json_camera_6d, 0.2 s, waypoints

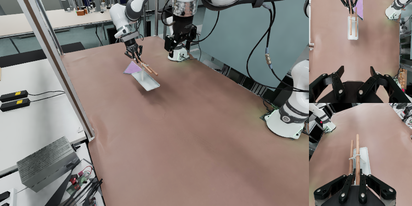R -111 -290 1039, 39 87 31, -86 47 -23, 15. L 115 -228 689, 6 57 82, 84 -48 27, 88. Camera 726, 0 -73 -68
{"right": {"position": [-0.111, -0.290, 1.039], "rotation": [0.340, 0.175, -0.924, -0.856, 0.465, -0.227], "gripper": 0.015}, "left": {"position": [0.115, -0.228, 0.689], "rotation": [-0.543, -0.667, 0.510, 0.837, -0.475, 0.270], "gripper": 0.088}}

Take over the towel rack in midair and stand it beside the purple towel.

{"right": {"position": [-0.120, -0.255, 1.069], "rotation": [0.327, 0.160, -0.932, -0.857, 0.465, -0.220], "gripper": 0.000}, "left": {"position": [0.120, -0.222, 0.700], "rotation": [-0.541, -0.666, 0.514, 0.836, -0.492, 0.242], "gripper": 0.088}}
